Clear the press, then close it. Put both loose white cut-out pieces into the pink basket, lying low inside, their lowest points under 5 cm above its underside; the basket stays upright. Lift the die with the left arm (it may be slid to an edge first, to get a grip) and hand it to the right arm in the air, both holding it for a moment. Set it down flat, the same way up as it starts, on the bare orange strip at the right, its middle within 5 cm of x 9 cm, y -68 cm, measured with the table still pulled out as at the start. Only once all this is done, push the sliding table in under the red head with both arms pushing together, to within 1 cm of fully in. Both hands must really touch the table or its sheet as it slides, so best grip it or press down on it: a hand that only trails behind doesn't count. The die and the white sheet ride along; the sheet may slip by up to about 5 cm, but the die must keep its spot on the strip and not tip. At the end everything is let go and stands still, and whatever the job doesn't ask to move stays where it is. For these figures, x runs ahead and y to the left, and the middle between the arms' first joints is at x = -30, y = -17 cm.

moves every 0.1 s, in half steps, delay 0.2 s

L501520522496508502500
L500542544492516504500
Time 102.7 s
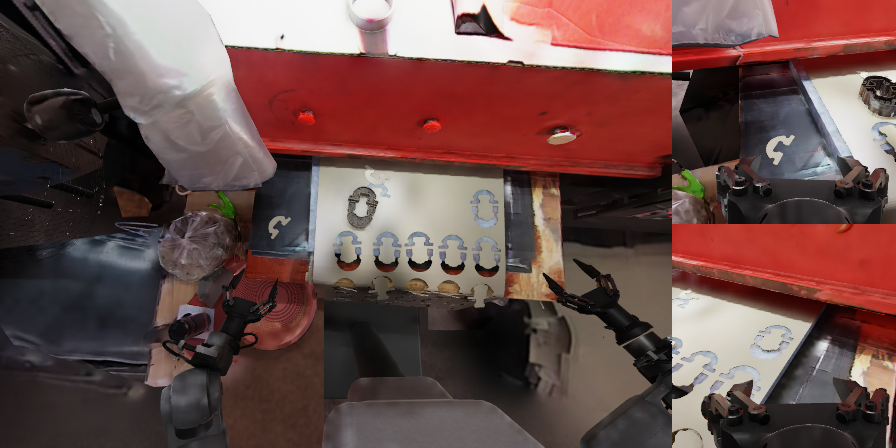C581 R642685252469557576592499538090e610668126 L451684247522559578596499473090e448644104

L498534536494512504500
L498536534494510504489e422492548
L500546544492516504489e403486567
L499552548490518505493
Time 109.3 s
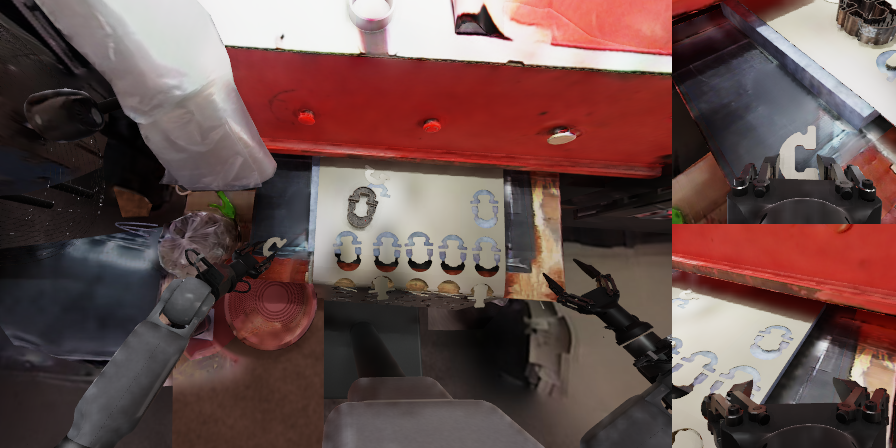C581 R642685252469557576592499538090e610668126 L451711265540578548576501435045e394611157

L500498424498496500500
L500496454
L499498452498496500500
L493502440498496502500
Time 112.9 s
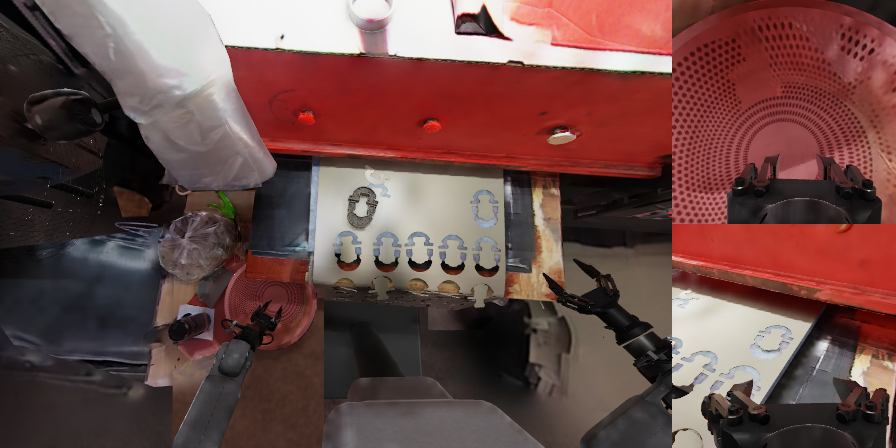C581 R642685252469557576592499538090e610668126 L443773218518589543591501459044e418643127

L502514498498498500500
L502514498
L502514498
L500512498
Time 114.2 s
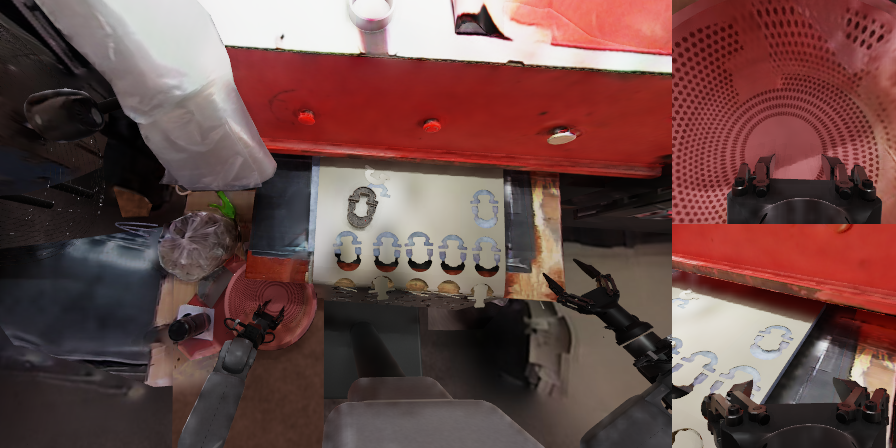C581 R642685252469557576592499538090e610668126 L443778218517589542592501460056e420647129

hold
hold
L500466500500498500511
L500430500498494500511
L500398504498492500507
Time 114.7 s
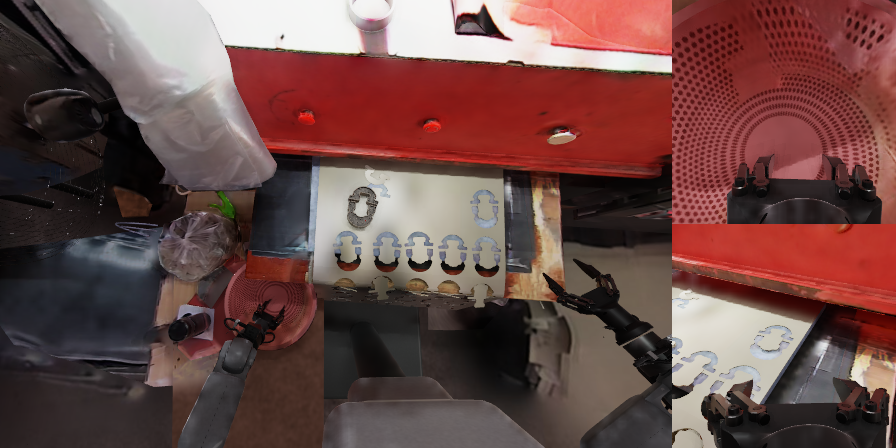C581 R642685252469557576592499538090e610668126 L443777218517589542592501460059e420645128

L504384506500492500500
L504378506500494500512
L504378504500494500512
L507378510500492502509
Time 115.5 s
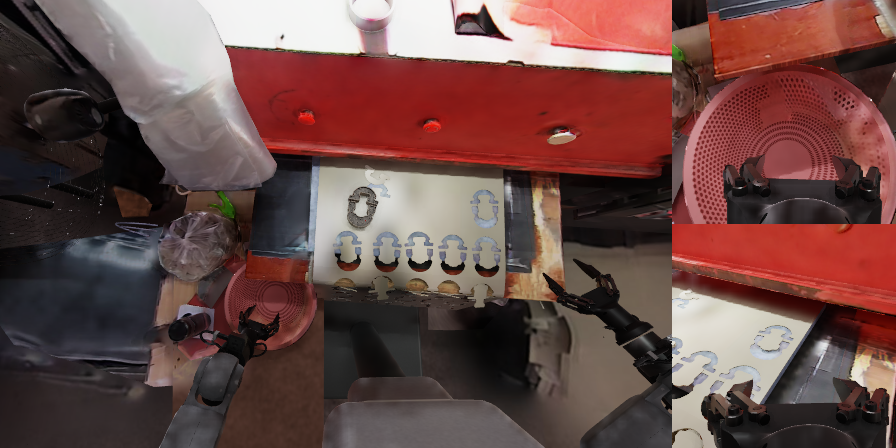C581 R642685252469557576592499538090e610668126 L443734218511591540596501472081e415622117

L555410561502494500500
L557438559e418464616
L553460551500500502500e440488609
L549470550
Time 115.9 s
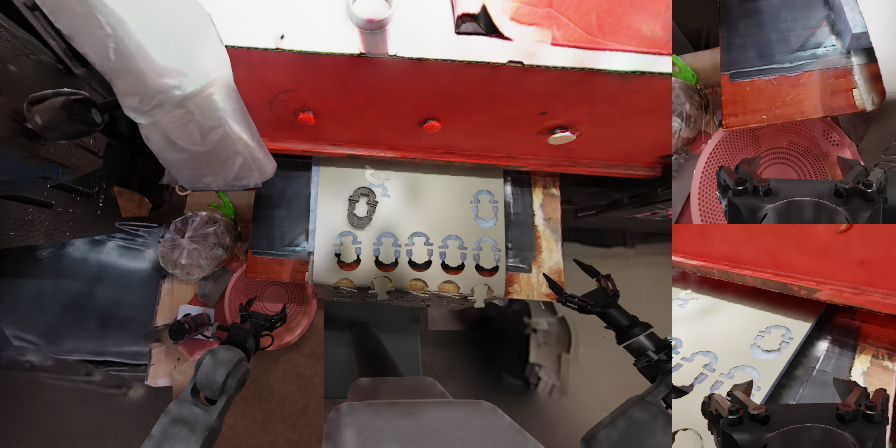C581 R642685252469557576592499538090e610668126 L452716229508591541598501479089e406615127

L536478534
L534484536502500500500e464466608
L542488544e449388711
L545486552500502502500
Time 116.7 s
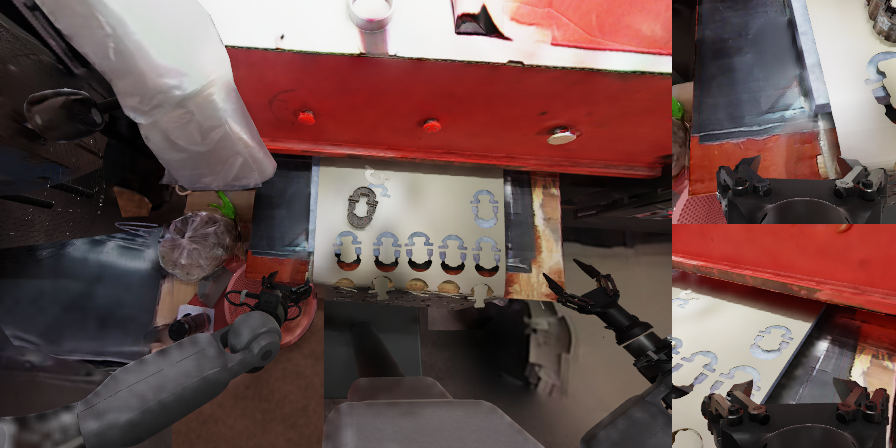C581 R642685252469557576592499538090e610668126 L469708247507591541598500482089e395589192

L530494538
L534494538500498500500
L540492546
L549488560
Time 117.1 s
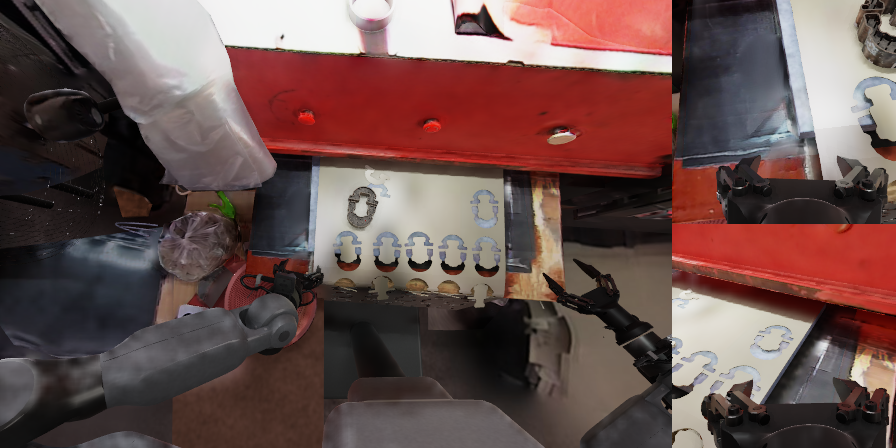C581 R642685252469557576592499538090e610668126 L476706255506591541598501482089e401585208

L530492540
L530492538502498500500
L540492546
L551490557502498500500
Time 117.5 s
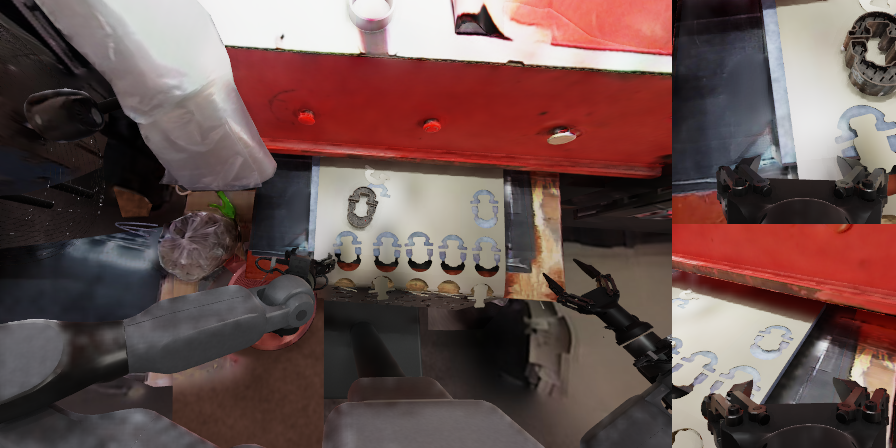C581 R642685252469557576592499538090e610668126 L484704264506591541599501484089e409584221

L532492540
L530492538
L538492546500496500500
L549488558
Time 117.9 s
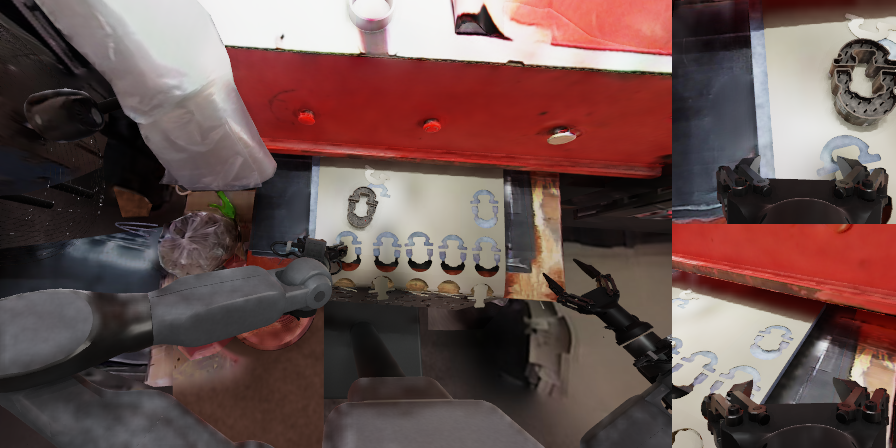C581 R642685252469557576592499538090e610668126 L492703273506591542599501485089e416583230

L532494540
L530494540
L540494544498498500500
L551488557500496500500
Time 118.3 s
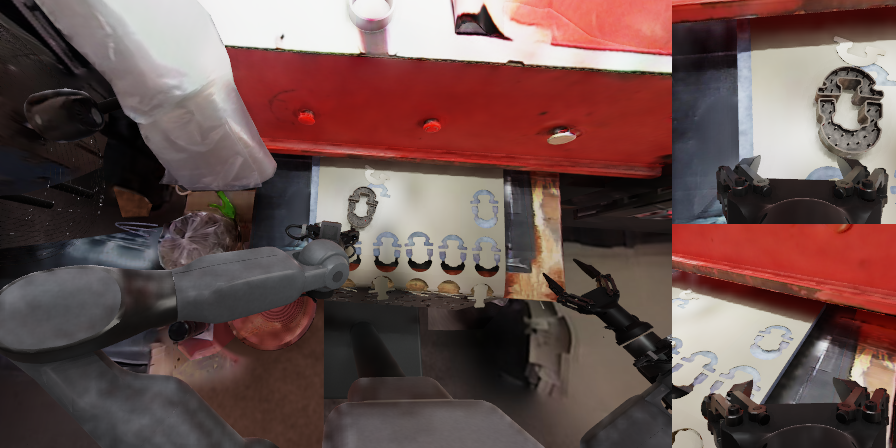C581 R642685252469557576592499538090e610668126 L500701282505591542599501486089e423583237

L532492540
L530492538e525512521
L538494544e533514526
L551488557502496500500
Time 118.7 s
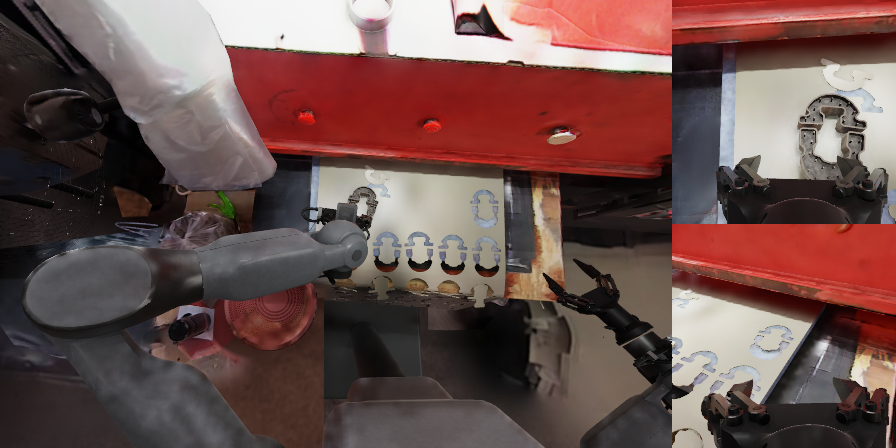C581 R642685252469557576592499538090e610668126 L507699290504591542599501488089e430583242

L532492540
L532494538
L540496546
L551492557500498500500
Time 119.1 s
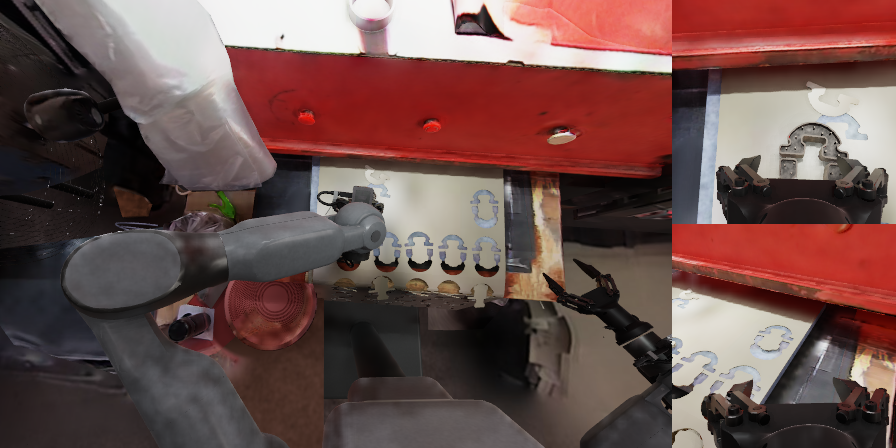C581 R642685252469557576592499538090e610668126 L515697299504590543599501489089e437585247

L532494540e523526515
L530506538500496500500e523538515
L536520538
L538520540
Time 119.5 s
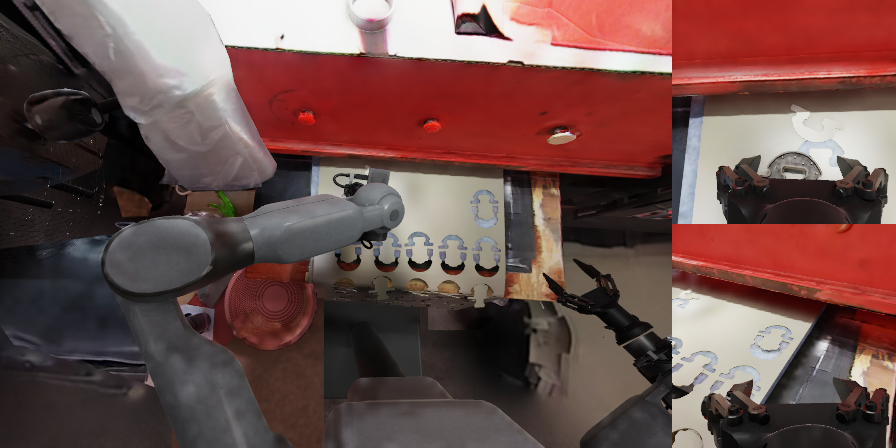C581 R642685252469557576592499538090e610668126 L522697308503590543600502490089e445588251

L530516534500496498500
L517510521e510532505
L511514511e502538502
L506522506
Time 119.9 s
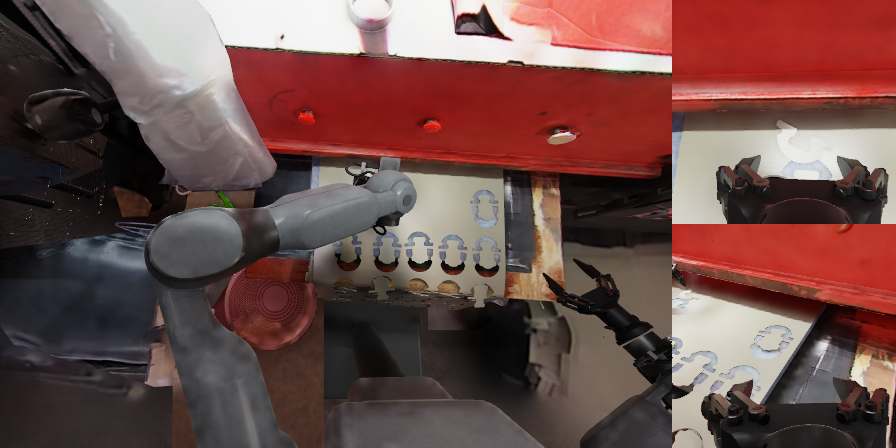C581 R642685252469557576592499538090e610668126 L529700315502590543600501492089e451593254

L506522506
L508518504
L506514504
L502514504
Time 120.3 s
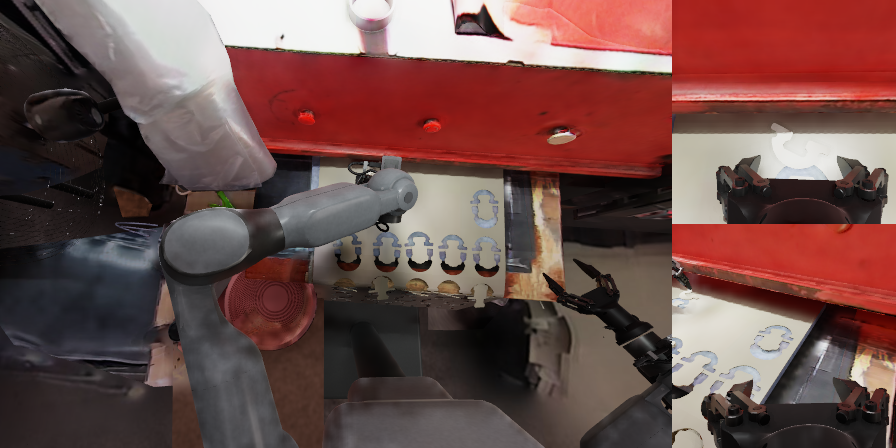C581 R642685252469557576592499538090e610668126 L530703317503590543600501493089e452598255

L504514502
L504514502e504520502
L504514502e506518502
L504508500
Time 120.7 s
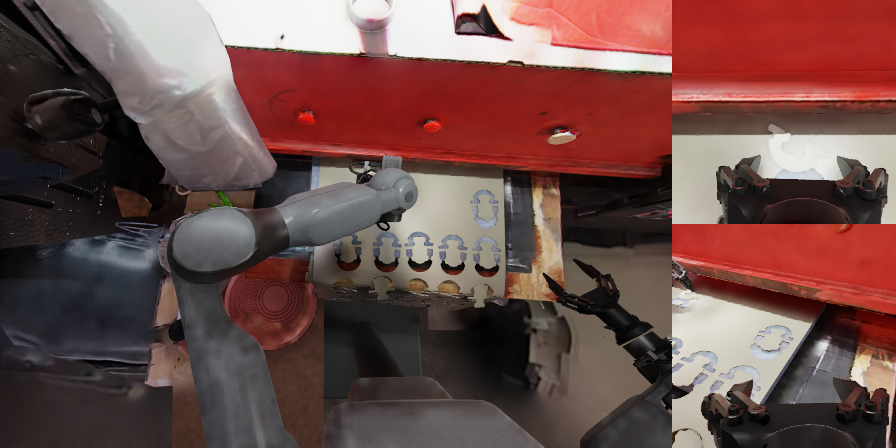C581 R642685252469557576592499538090e610668126 L531706318502590543600501492089e454600255

L502504500
hold
hold
hold
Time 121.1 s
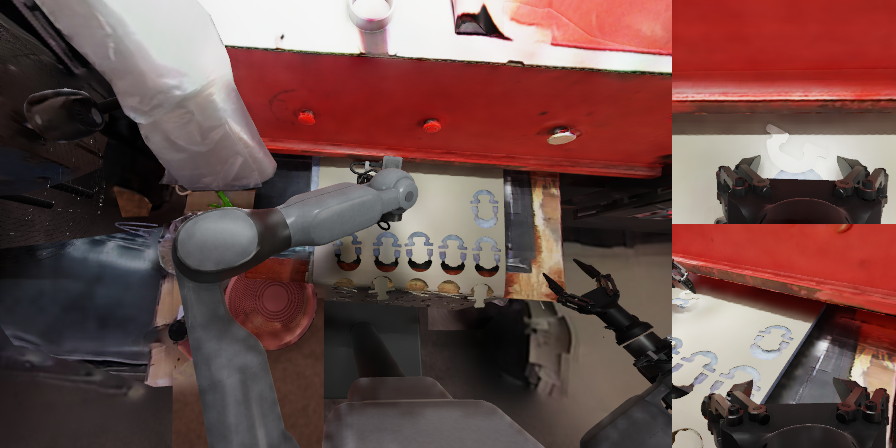C581 R642685252469557576592499538090e610668126 L531707318503590543600501493089e454602255

L501514510500496502500
L501526520500492502500
L501526514500492500500
L496518504
L498512500
L500512500
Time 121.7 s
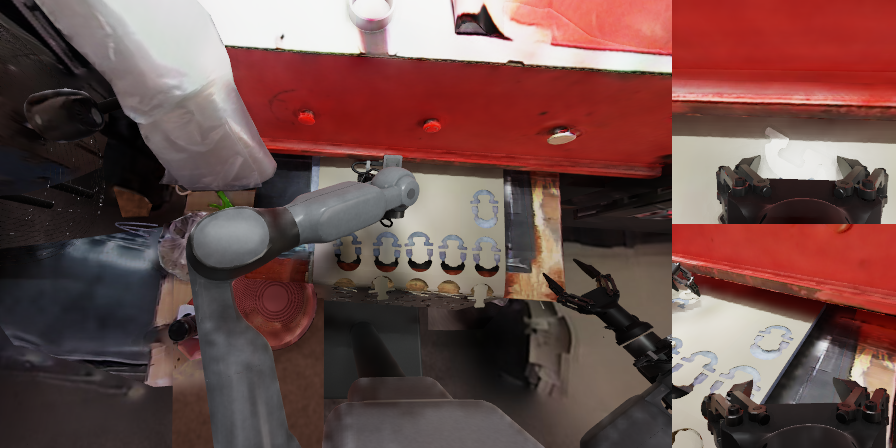C581 R642685252469557576592499538090e610668126 L531711321500590543600501497089e457604256

L500508500500500500495
L500504498500500500495
L502502500500500500495
L502502498498500500495
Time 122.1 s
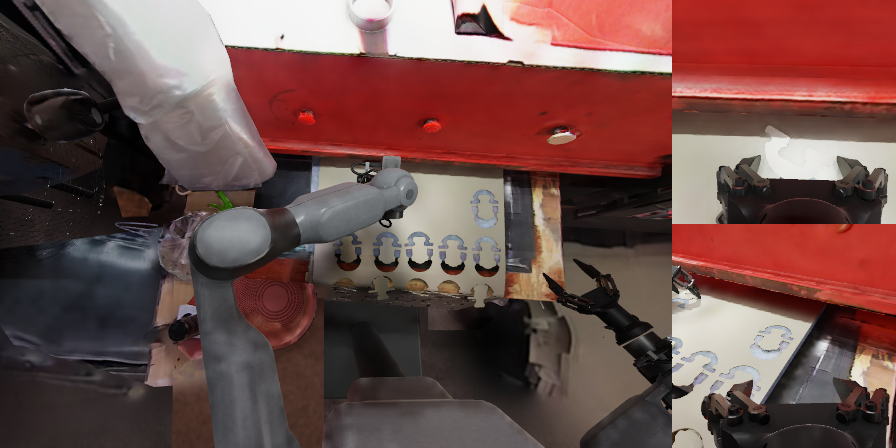C581 R642685252469557576592499538090e610668126 L531712321500590543600501497088e457605256

L502502498498502500495
L500502498500500500495
L500504498500500500495
L500504496500500500495
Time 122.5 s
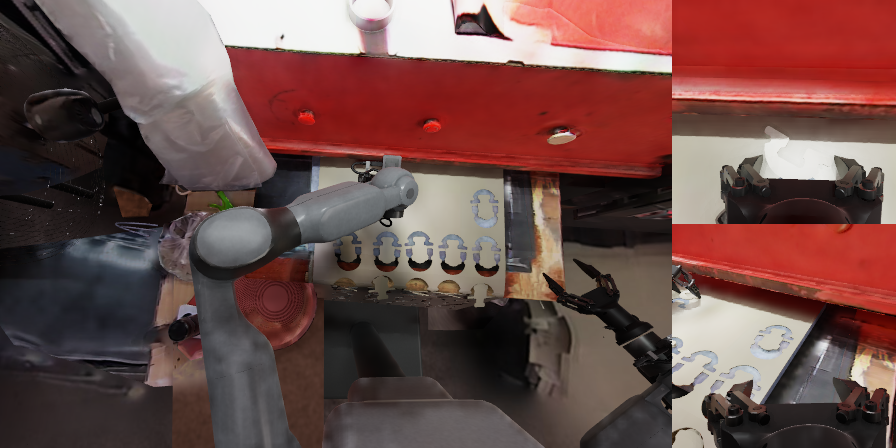C581 R642685252469557576592499538090e610668126 L531712321500590543600501497083e458605256

L500504496498500500495
L500504496498500500495
L500504496498500500495
L500504496498500500495
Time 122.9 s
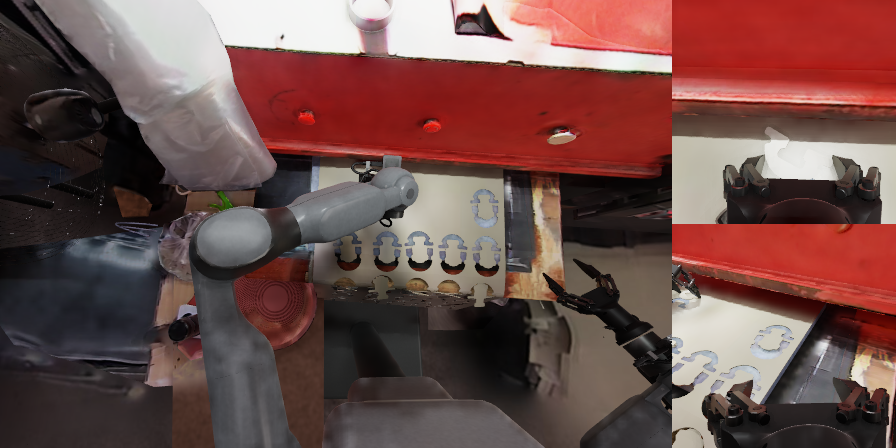C581 R642685252469557576592499538090e610668126 L531712322500590543600501497079e458605256

L500506494498500500495
L500506494500500500509
L500506494500500500495
L500506494498500500495
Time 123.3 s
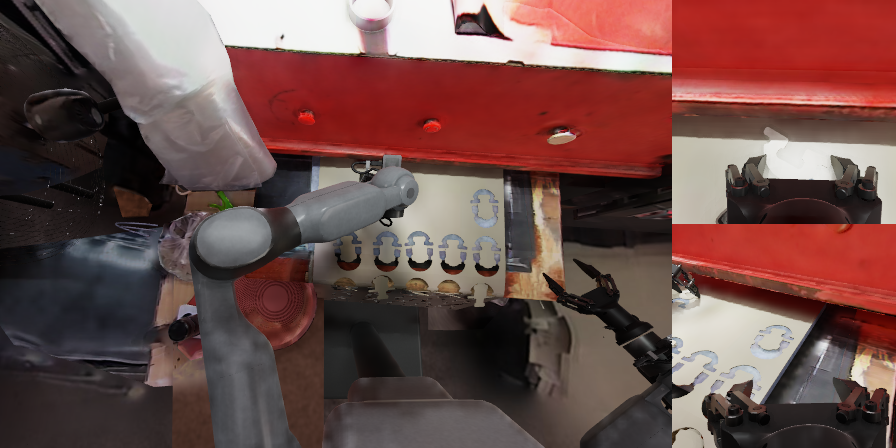C581 R642685252469557576592499538090e610668126 L531712322500590543600501497076e458605256

L500506494498500500495
L500506494498500500509
L500506494
L500506494
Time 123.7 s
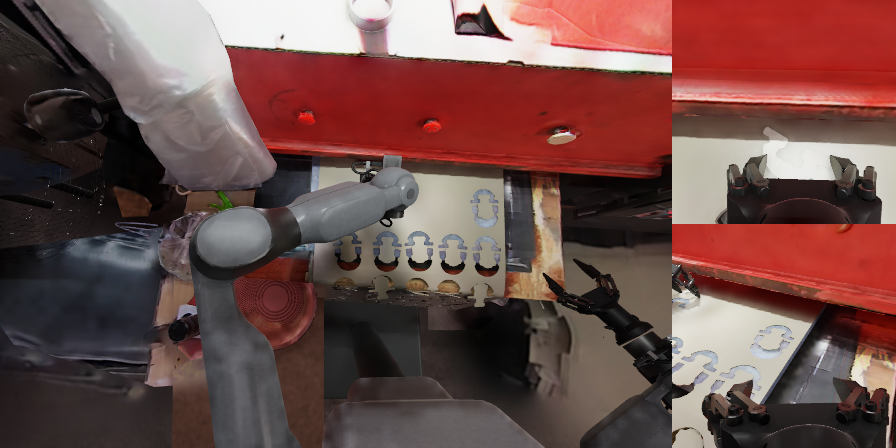C581 R642685252469557576592499538090e610668126 L532711322500590544600501497074e458605256

L500486492
L499464488
L502446492
L504438496
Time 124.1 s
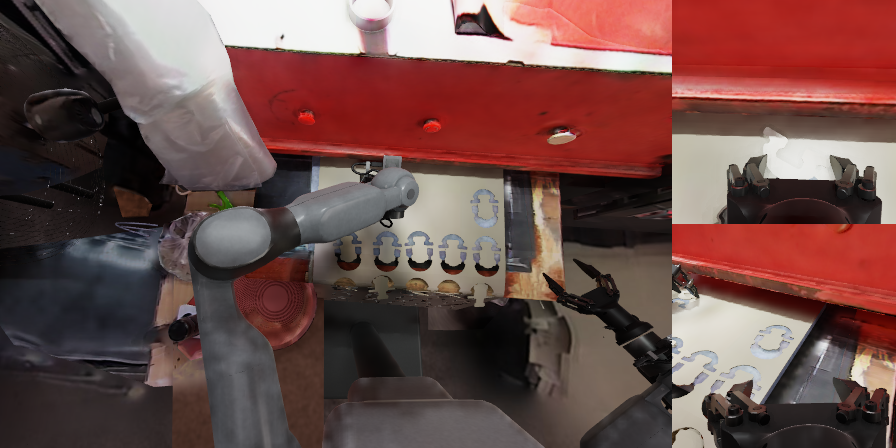C581 R642685252469557576592499538090e610668126 L531711320500590543600501497074e457604256

L502462498
L502484500
hold
hold
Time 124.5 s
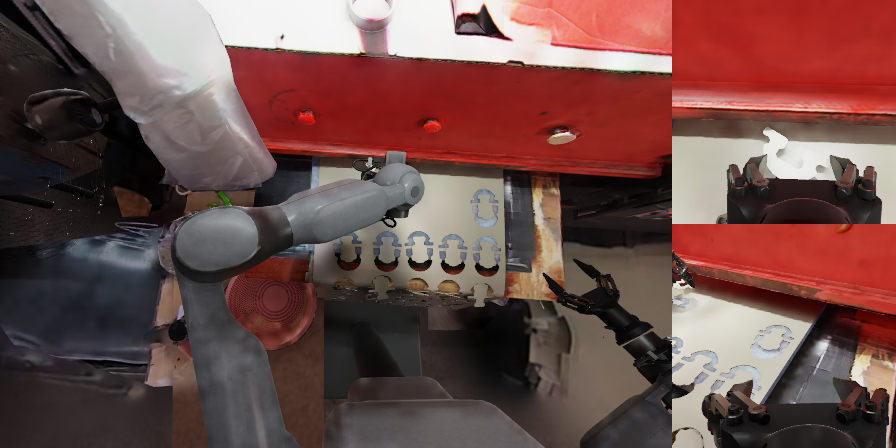C581 R642685252469557576592499538090e610668126 L531702319500590543600501497074e455600255

hold
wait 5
L485490477502502500500
L472478453502504500500
L478484461
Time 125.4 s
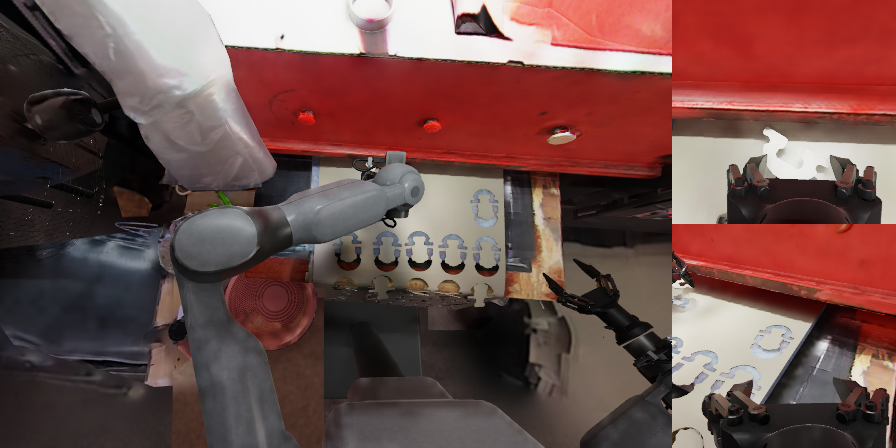C581 R642685252469557576592499538090e610668126 L531701319500590543600501497074e454599255

L480488459502504500500
L467488450504504500500
L459486438504506500500e436494469
L476490453502506500500e455500478
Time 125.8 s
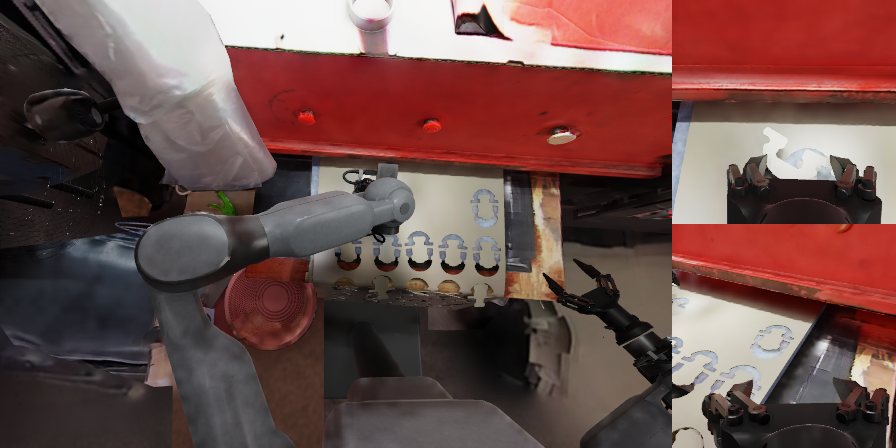C581 R642685252469557576592499538090e610668126 L524697309502589545600501495074e444596251

L476498455502506498500
L465500450506506498500
L453504438504506498500
L474504453502506500500
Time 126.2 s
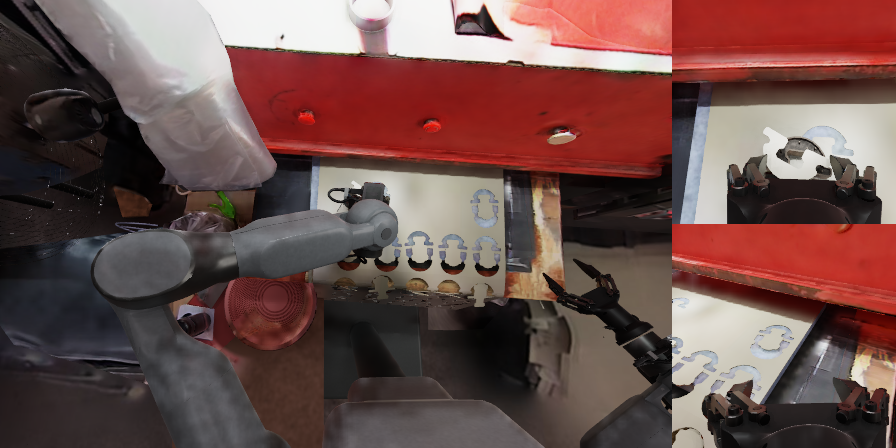C581 R642685252469557576592499538090e610668126 L518696301504588547600500492074e435595247

L470504458502506500500
L461506452504506500500
L451512440504506498500
L472508453502506498500
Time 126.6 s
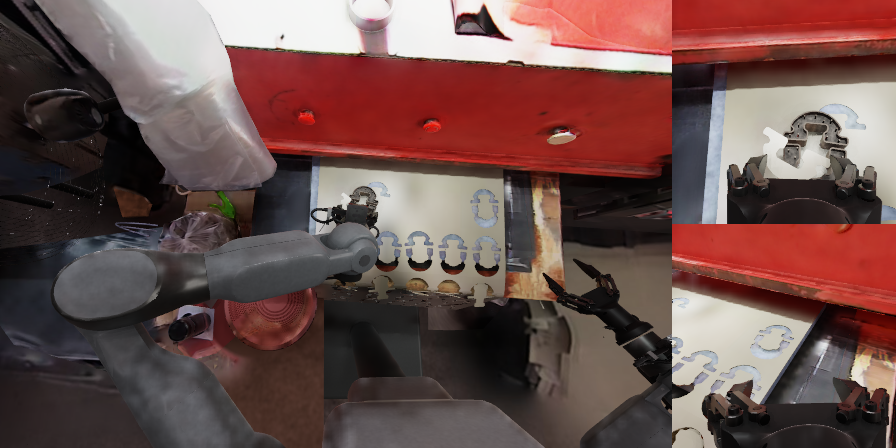C581 R642685252469557576592499538090e610668126 L509696291506586550599500488074e424595239

L468508456502504500500
L461506452506506500500
L453512438504506498500
L470508454
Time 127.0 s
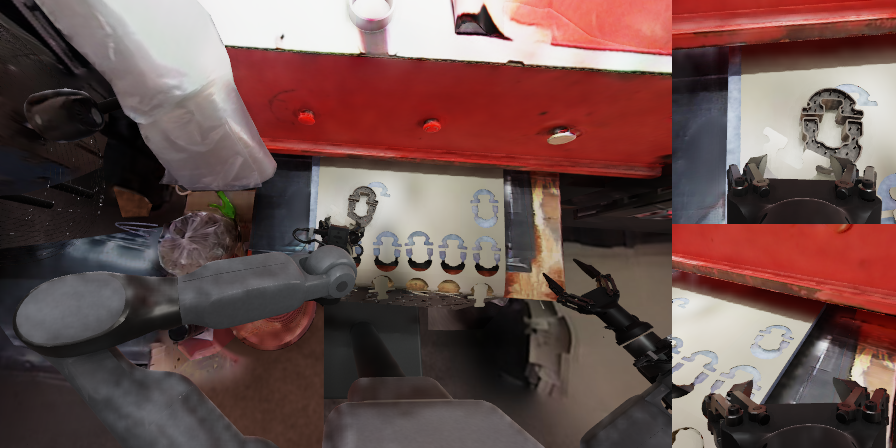C581 R642685252469557576592499538090e610668126 L503697283508585552599500484074e416595232

L470508456502504500500
L461506452504506500500
L453512438502506498500
L470508458
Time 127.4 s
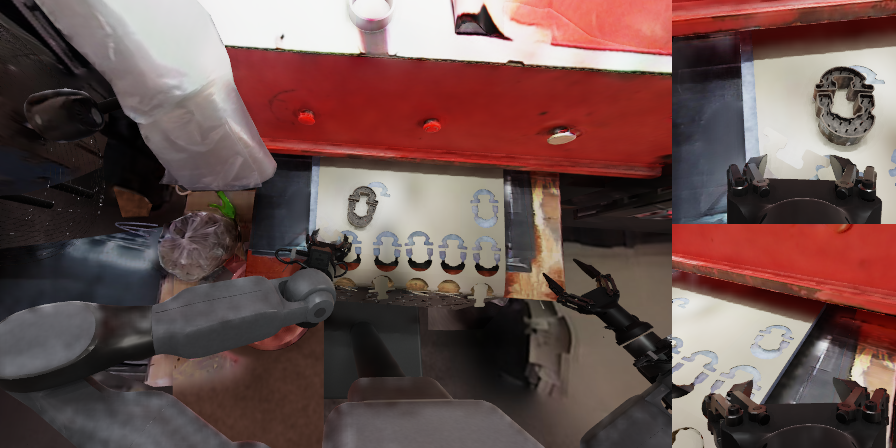C581 R642685252469557576592499538090e610668126 L493699273511583555598500480074e406595220

L468508456502504500500
L461506452506506500500
L453512436502506498500
L470508454
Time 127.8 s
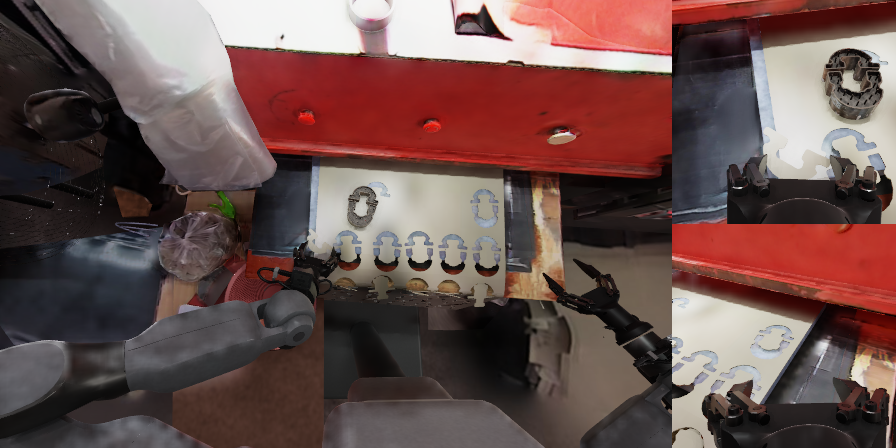C581 R642685252469557576592499538090e610668126 L487699265513581557597500477074e399596207

L468508458502502498500
L461506452504506498500
L451514438502504498500
L468508460
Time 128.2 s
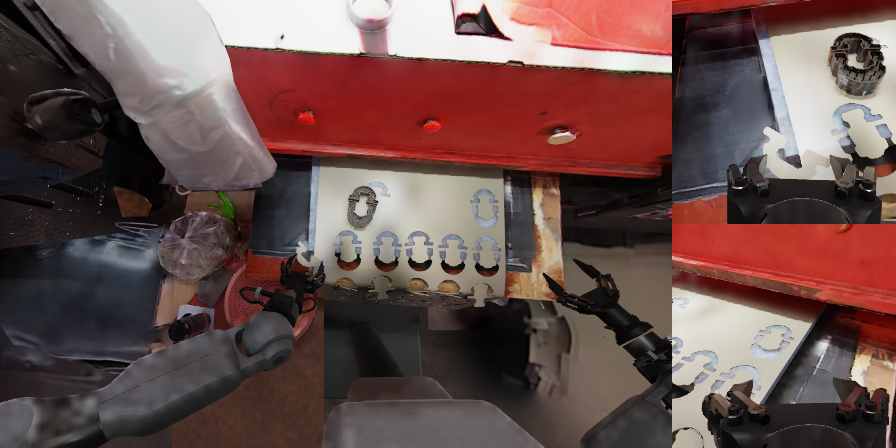C581 R642685252469557576592499538090e610668126 L479700256517579559596500473074e393598186

L468508458502502500500
L461506450504506500500
L451512440502504498500
L464508462
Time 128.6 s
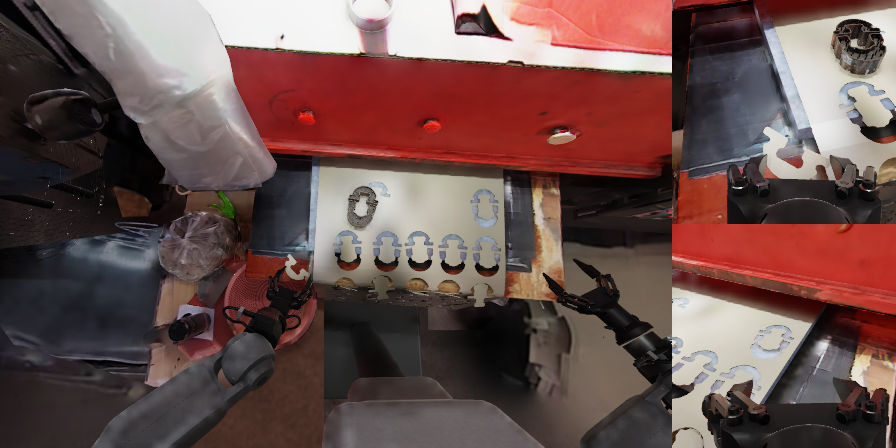C581 R642685252469557576592499538090e610668126 L471702247519577560595500469074e393601159

L460514460502502500500
L457516452504504500500
L445524441502502500500
L462516460e539490434
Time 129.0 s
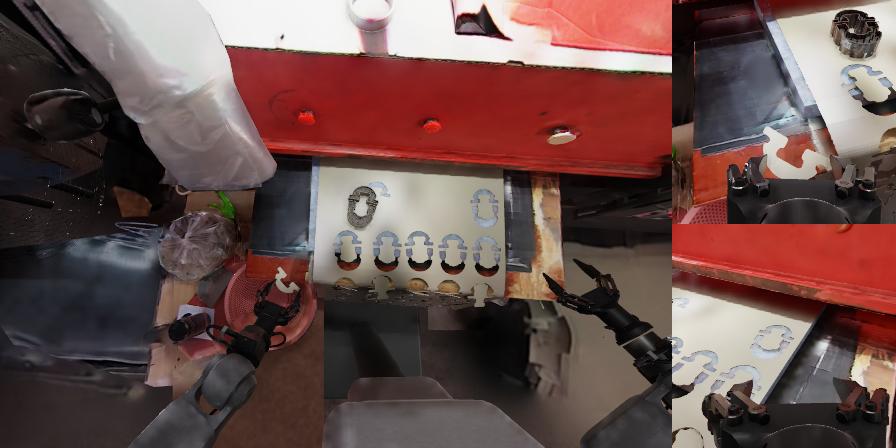C581 R642685252469557576592499538090e610668126 L462704236523575562594500466074e400599134

L462526462498502502500e533502446
L464534462500504502500
L453546450498504502500
L468534460e522504469
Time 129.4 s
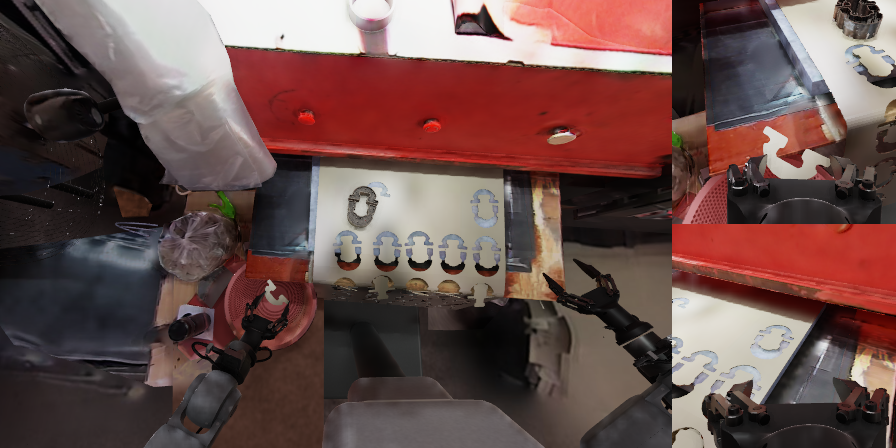C581 R642685252469557576592499538090e610668126 L455708229524574563593501464074e407597122

L472544467496502502500e515520477
L477556475498502502500
L472570467494504502500
L481548477494502502500
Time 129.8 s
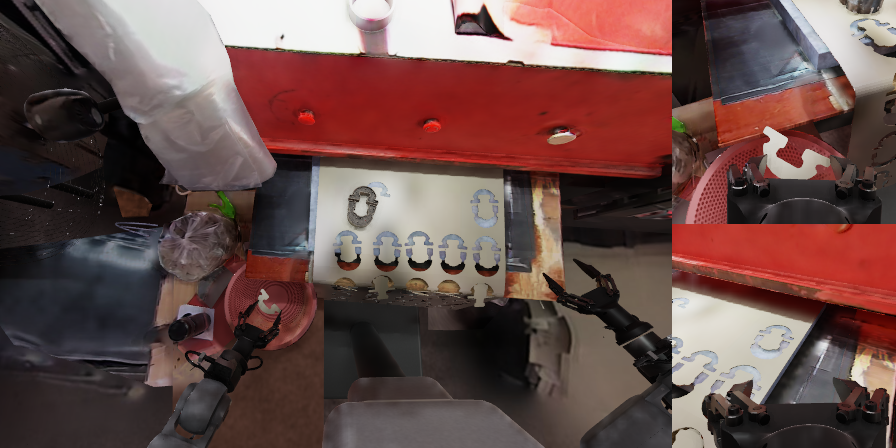C581 R642685252469557576592499538090e610668126 L450715223525575561592501462074e409597119

L489552485494502502500e491526515
L495564488494502502500e485540525
L489578487492502504500
L493554490494502502500
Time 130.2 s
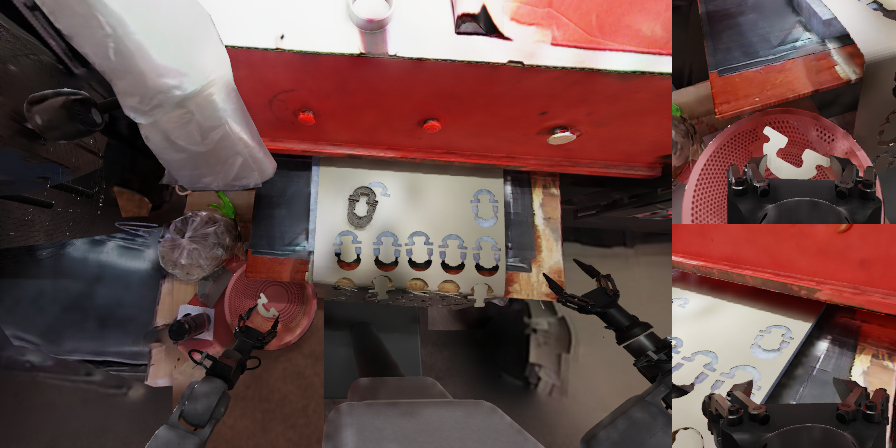C581 R642685252469557576592499538090e610668126 L447726219524578558592501461074e407602122

L496554494494502502500
L500566496492500504500
L498576496490500505500
L500554496492500502500
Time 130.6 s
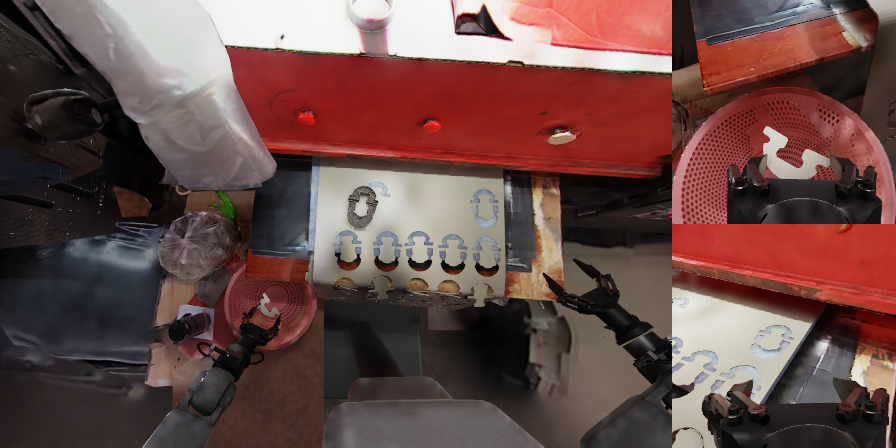C581 R642685252469557576592499538090e610668126 L445740218522581554592501460074e404611128

L496554496494500502500e508546506
L500566496492500502500e516560503
L498578494490500505500
L498554498494502502500
